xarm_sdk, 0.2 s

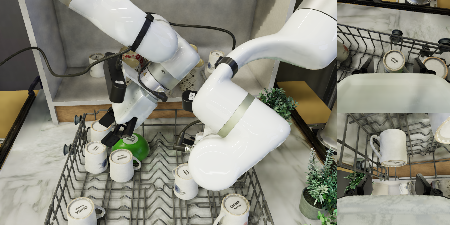R -108 -127 123, 77 -27 -57, 34 94 0, 71. L -46 152 119, -12 70 -70, 98 18 0, 71. Camera -619 48 601, 80 -8 -59, -9 -100 1
right.set_servo_cartesian([-108.2, -126.7, 122.7, 179.5, 54.9, 159.8])
right.set_gripper_position(680)
left.set_servo_cartesian([-45.5, 152.4, 119.3, 180.0, -45.4, 100.1])
left.set_gripper_position(675)

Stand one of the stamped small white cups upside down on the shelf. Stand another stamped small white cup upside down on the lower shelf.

right.set_servo_cartesian([-108.0, -126.5, 122.8, 179.6, 55.0, 159.9])
right.set_gripper_position(684)
left.set_servo_cartesian([-45.5, 152.6, 119.3, 179.9, -45.4, 100.3])
left.set_gripper_position(677)
